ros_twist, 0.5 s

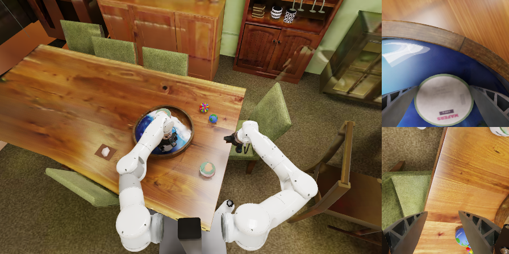R 525 -245 129, 36 13 -93, 0 99 14, 44. L 549 158 36, -1 0 -100, -66 75 1, 72. Camera -117 -8 1259, 56 1 -83, -1 -100 -2

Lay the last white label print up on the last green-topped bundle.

right_twist: {linear: {x: 0.000, y: 0.000, z: 0.000}, angular: {x: 0.00, y: 0.00, z: 0.00}}
right_gripper: {position: 0.044}
left_twist: {linear: {x: 0.000, y: -0.003, z: 0.033}, angular: {x: -0.11, y: -0.16, z: -0.02}}
left_gripper: {position: 0.068}
